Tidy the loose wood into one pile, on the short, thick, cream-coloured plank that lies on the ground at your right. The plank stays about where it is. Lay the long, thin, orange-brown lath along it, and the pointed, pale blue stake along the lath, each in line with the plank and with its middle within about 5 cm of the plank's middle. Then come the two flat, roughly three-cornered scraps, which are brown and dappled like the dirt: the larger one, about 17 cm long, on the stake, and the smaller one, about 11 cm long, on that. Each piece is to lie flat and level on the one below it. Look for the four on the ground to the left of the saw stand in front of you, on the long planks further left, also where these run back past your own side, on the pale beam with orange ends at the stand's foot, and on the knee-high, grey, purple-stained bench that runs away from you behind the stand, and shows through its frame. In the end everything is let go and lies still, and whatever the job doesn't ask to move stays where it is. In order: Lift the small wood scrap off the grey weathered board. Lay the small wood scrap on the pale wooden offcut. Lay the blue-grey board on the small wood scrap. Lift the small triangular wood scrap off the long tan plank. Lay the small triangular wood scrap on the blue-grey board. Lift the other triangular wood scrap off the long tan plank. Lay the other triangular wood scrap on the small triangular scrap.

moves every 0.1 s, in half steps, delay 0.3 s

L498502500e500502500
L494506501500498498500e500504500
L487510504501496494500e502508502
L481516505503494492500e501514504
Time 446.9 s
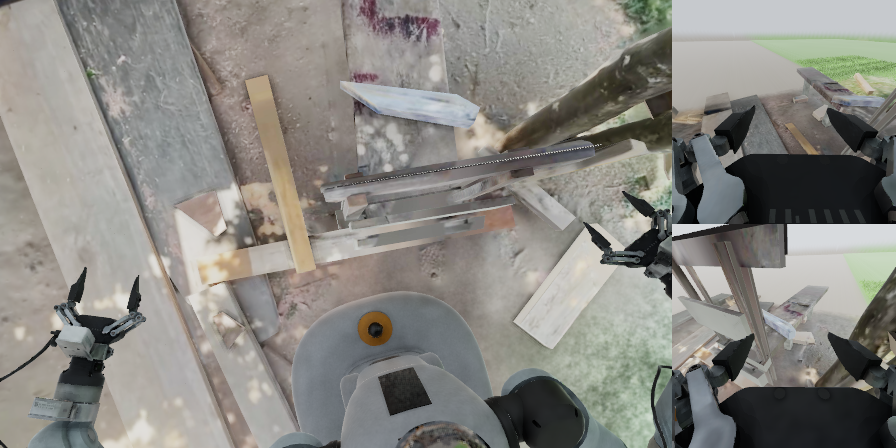C587 R621715272441529575579503561092e650729133 L398709241512527596599501488093e426724093

L476524509504494488500e503520505
L472532510504492486500e503522507
L468538513504490484500e505526509
L467548515503490482500e504532513
L467556519503490480500e504534515
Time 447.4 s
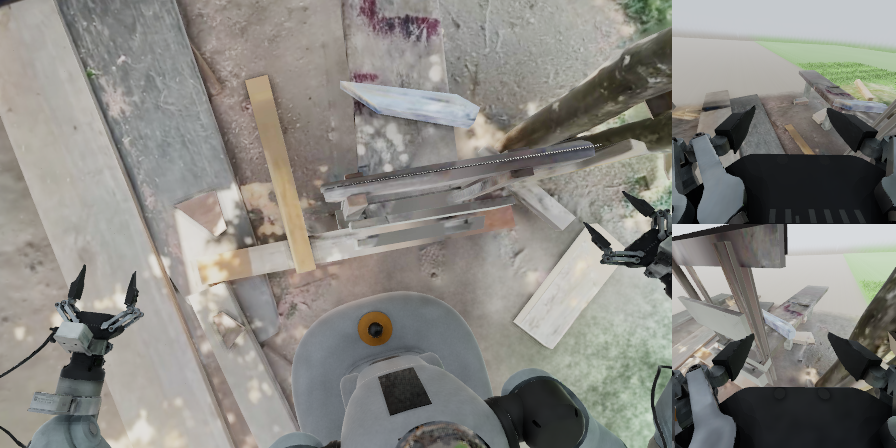C587 R621715272441529575579503561092e650729133 L393715243509524597599494492093e426727094

L468562523503488478500e505536517
L472574526504488476500e507540519
L477582531502488474500e507542523
L482594538500488472500e504544529
L493598545500490474500e503546535
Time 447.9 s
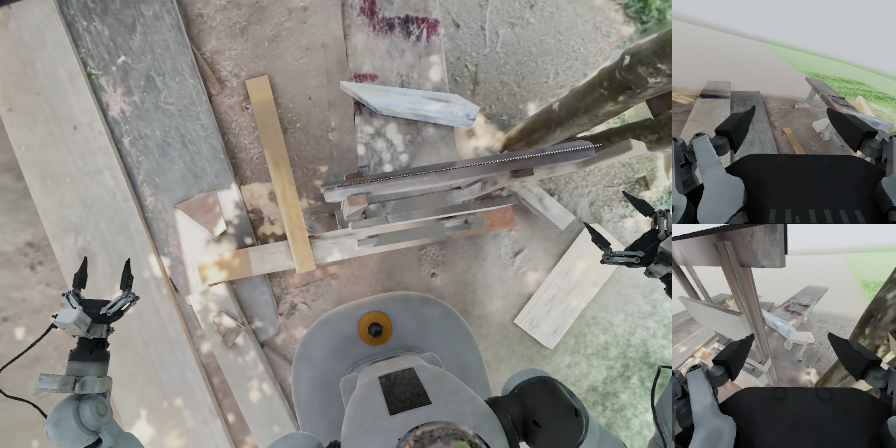C587 R621715272441529575579503561092e650729133 L386729248504519598597476501093e427736099

L502608551498492471500e504546539
L514612557496492471500e504546543
L527620563494492473500e503546547
L544622569494494473500e502546551
L560624574492496472500e501544557
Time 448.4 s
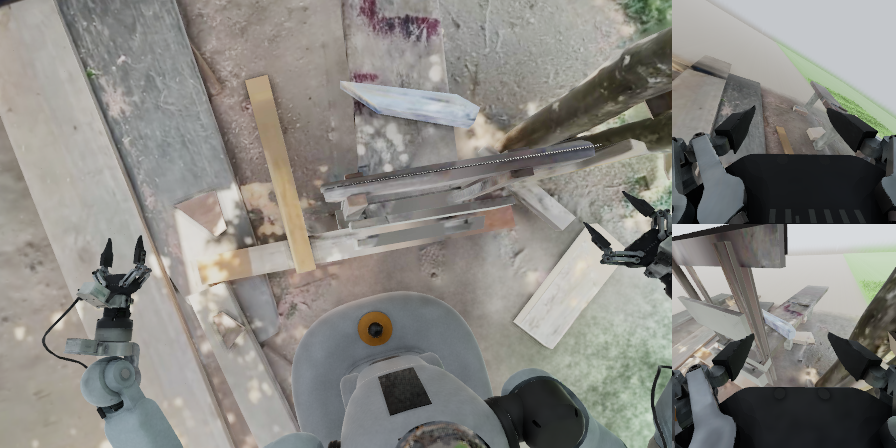C587 R621715272441529575579503561092e650729133 L385756260500520598587452510093e428748107

L573626578488500474500e501542563
L589624580486502476500e500540567
L599620578485502478500e500536569
L616616576485506481500e499532573
L624612574482508485500e498528577
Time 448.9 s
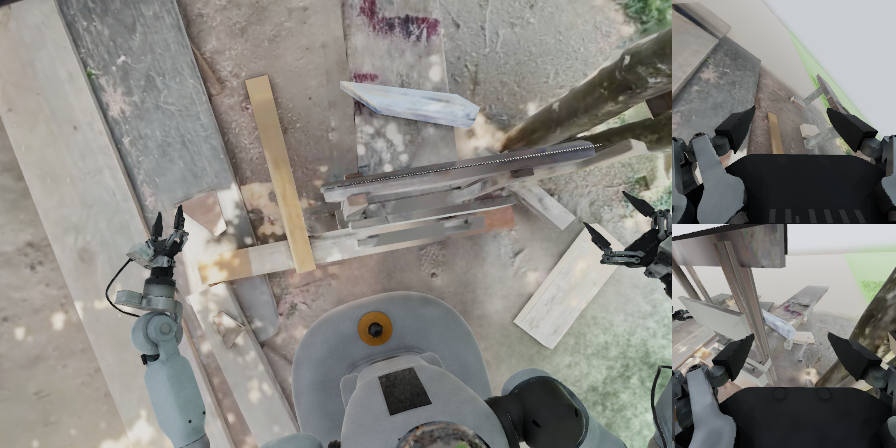C587 R621715272441529575579503561092e650729133 L402787280503529596573434518093e429758122

L627606568479508489500e498522579
L633602559479510493500e498518581
L632596551480512497500e497512583
L629592542480514499500e497508583
L620586533477514505500e497502585
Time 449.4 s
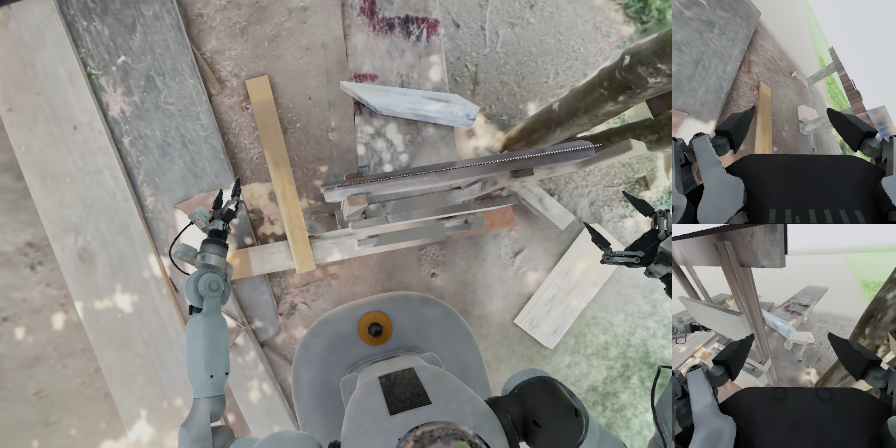C587 R621715272441529575579503561092e650729133 L434816298513543589566429525093e429765142

L608582525478512509500e497496585
L594574518480512513500e497492583
L580574508479514517500e498488579
L562564505483514520500e498482577
L540562502485510522500e497478574
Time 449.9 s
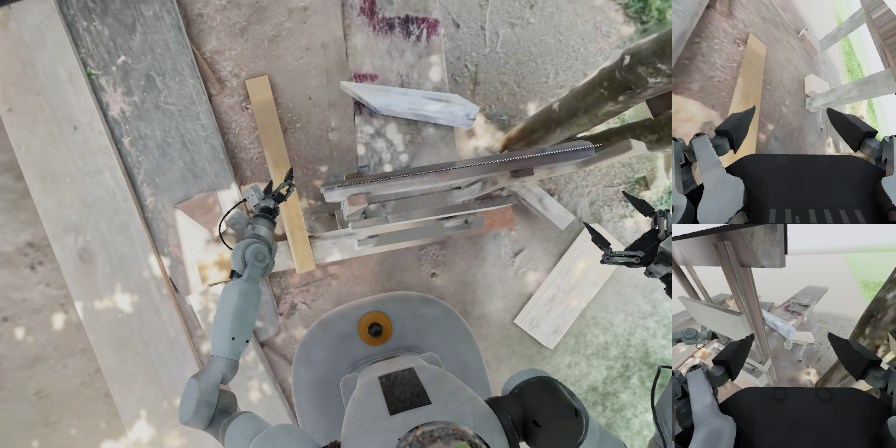C587 R621715272441529575579503561092e650729133 L464838305520561577572438530093e428765163

L522556499486510526500e499476571
L508550499488510528500e500474569
L492542501488508526500e500470565
L477534503490506529500e499468561
L465526505493504529500e500468555
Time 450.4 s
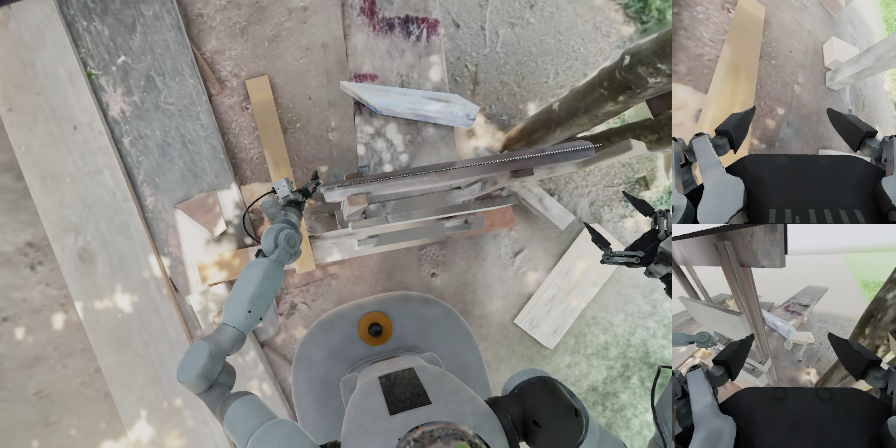C587 R621715272441529575579503561092e650729133 L475853306513574566586458529093e428760181

L461520506494504527500e501470549
L452514507494504527500e501470545
L450506511496502526500e500470540
L452502511499502522500e501474535
L454500509499502520500e500476528
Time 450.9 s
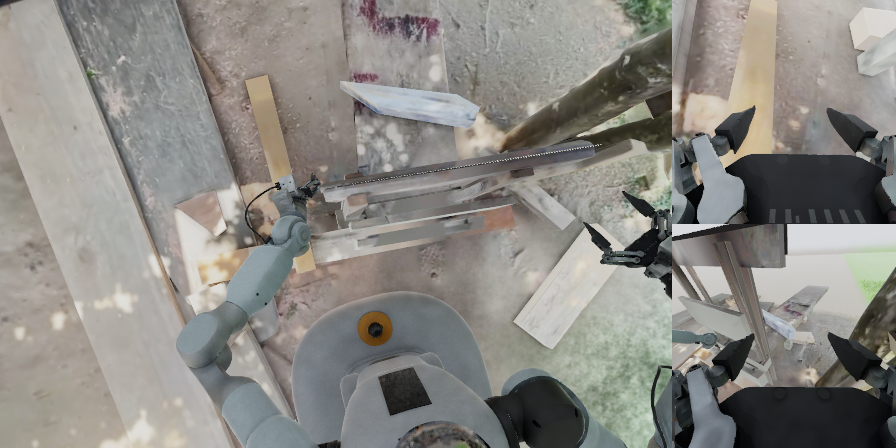C587 R621715272441529575579503561092e650729133 L467860306497580560595483528093e428753195

L456496509499500518500e501480522
L466494511500500514500e501484518
L474496508500500510500e500488514
L483498504e499492508
L492498501e500496502
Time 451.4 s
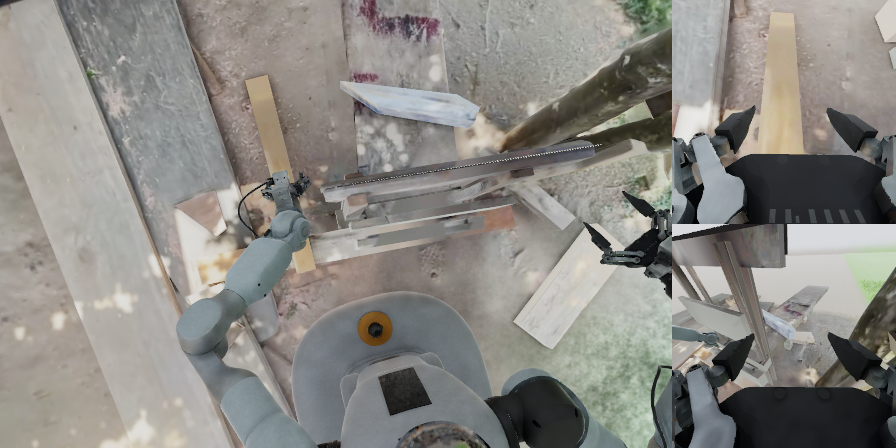C587 R621715272441529575579503561092e650729133 L457860308484579559596499527093e428747202

L496498501
L498498502
L498498502
L498498502
L496498501
L498498502
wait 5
L498510502
L496520501
L496536497
L497548493
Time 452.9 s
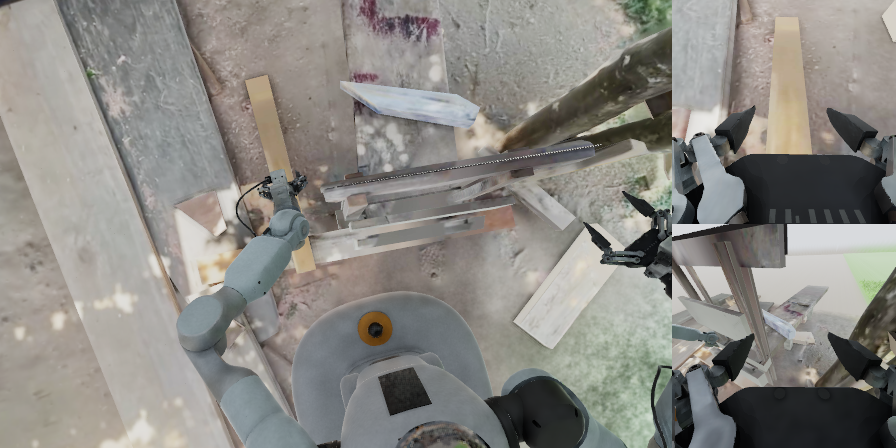C587 R621715272441529575579503561092e650729133 L454859309482579559596502527093e429747203

L497548493
L495546493
L495536495
L497530495
L498520498
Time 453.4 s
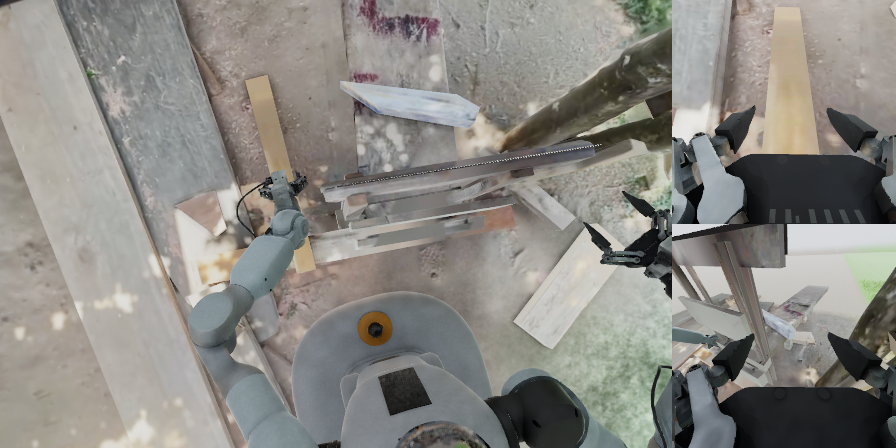C587 R621715272441529575579503561092e650729133 L454869310483579559596501527093e434750204

L501516496
L501512494498500500460
L501508494498500500460
L503506496498500500460
L503504496498500500460
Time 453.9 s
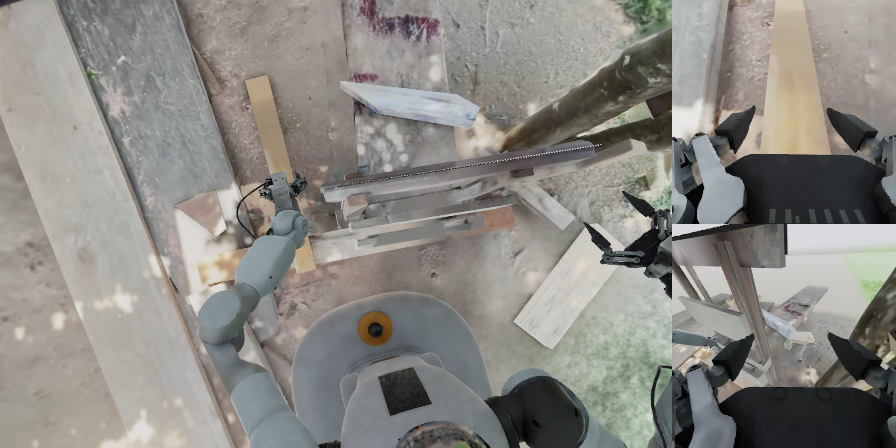C587 R621715272441529575579503561092e650729133 L453873310482579559596502527085e437753205

L501504494498500500460
L501504494498500500460
L501504494
L501504494
L501504496
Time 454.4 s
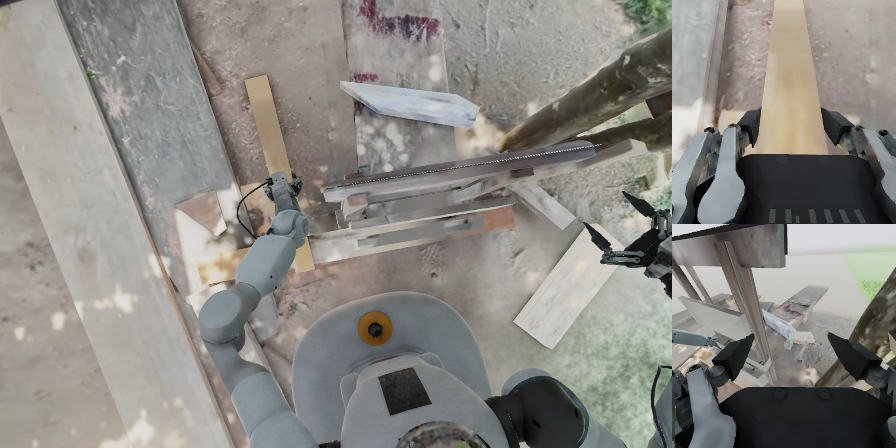C587 R621715272441529575579503561092e650728133 L454873310482579559596502527068e436752204

L501504496
L501504496
L501504496
L501504496
L501504496
L501504496
L501504496
L501504496
L501504496
L501490496
L501478496
Re505458481 L496454497500504500490
Re506444477 L492430501502508498490
R496512497496498497500 L479406491500516498490
R488514498498496498500 L474394474498524498490
R479522495498492498500e504460488 L465394454497530495490
R473530492499490496500e504450484 L463398438495536495490
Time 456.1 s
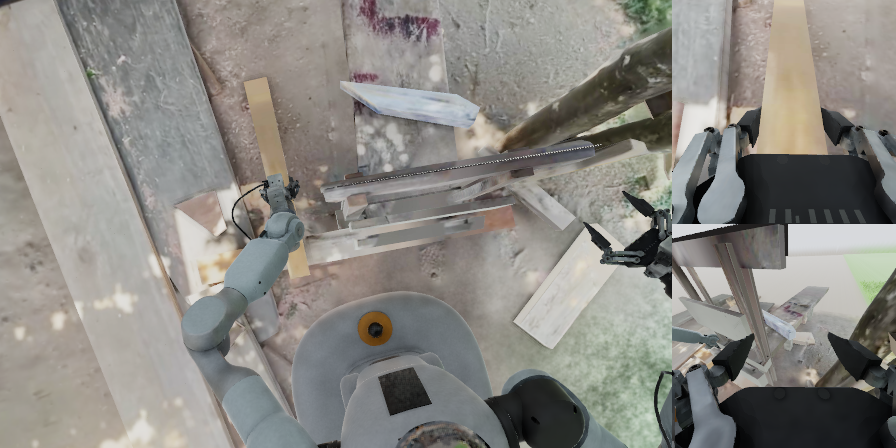C587 R621716272441530575579503561092e650722130 L450863304486582556598502522068e425744199

R470544483497490493500 L459410421496536497490
R463548476499488494500 L462416415498536498490
R461556466501484494500 L470430402498536498490
R460562459501484492500 L471434400502534498490
R461568452501484492500 L476442395504532499490
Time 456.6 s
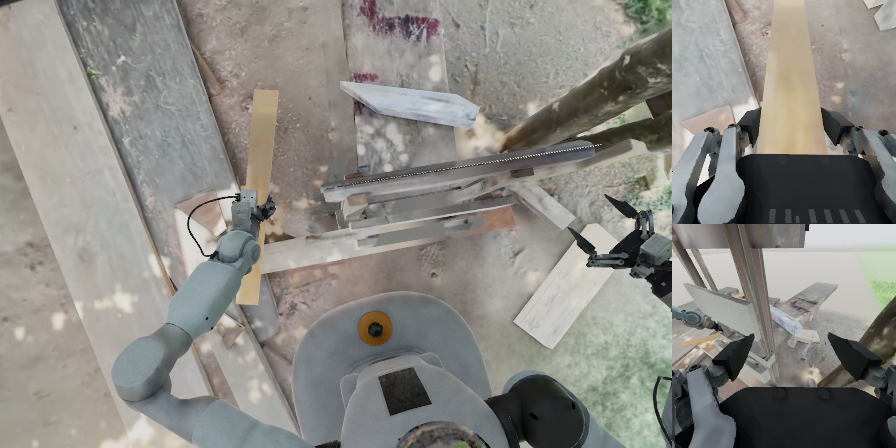C587 R614723269436532570574499568092e650716127 L438841284505585552600500491068e404722180

R458568447503482492500 L476448391504530501490
R458570445503484492500 L480450390504528499490
R458568443503484492500 L484452392506528499490
R458566441503484494500 L482454390506528499490
R460566443503484494500 L485458388506528499490
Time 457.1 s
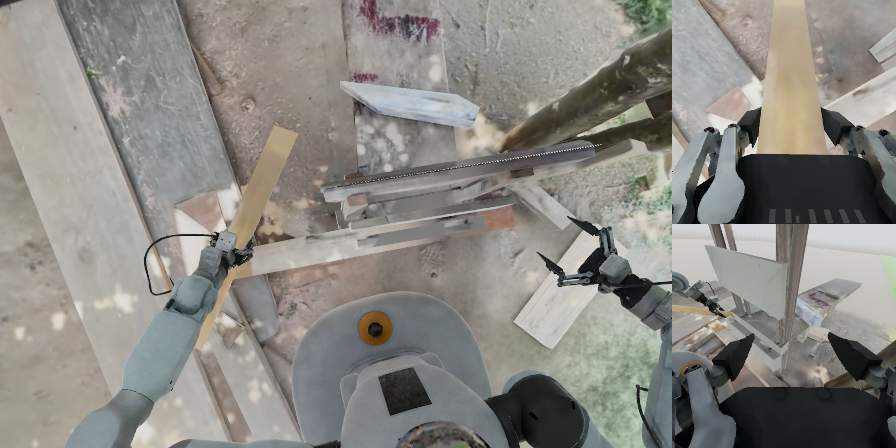C587 R605740257429536561562491578092e644717121 L429829253519586548593500463068e396706151

R458566443503484492500 L483458388506528499490
R456564445503482494500 L483460388507530497490
R452564446501482494500 L481462386507532497490
R451564448501482494500 L477464385506532499490
R445560451499480494500 L492462392506540499490
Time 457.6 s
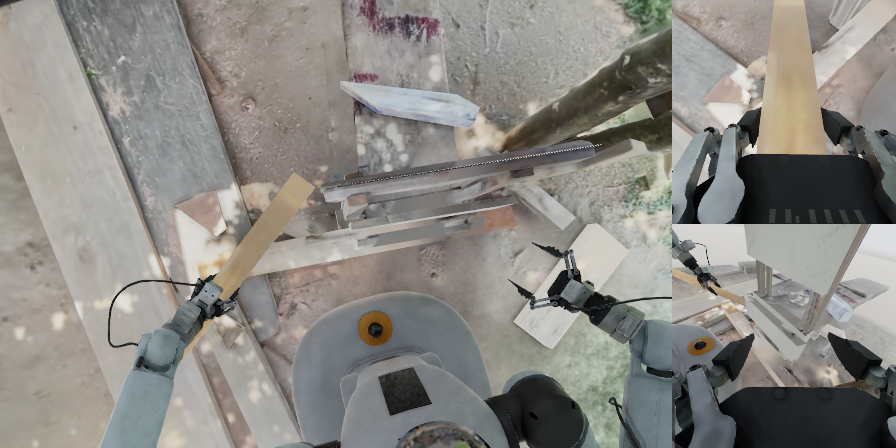C587 R594758242423539551548483586092e637717115 L424820221533583544579500439068e401695124

R442560455497478493500e513494508 L510462396507546497490
R433556461497476493500e527498520 L563466447509542491490
R430556465495474493500 L603474489510538487490
R423550474493472491500 L636476525511534483490
R420548482491472491500 L634484537508524485490
